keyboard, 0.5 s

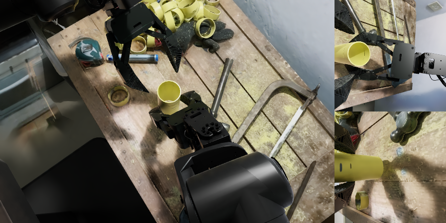R 4 625 225, -30 74 60, -89 0 -45, 52. L -9 552 239, 46 65 -61, -80 0 -61, 74. Camera 707, 0 95 31, 100 0 0

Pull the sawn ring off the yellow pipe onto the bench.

R> x42 L> d10 f13 s11 e1 x41
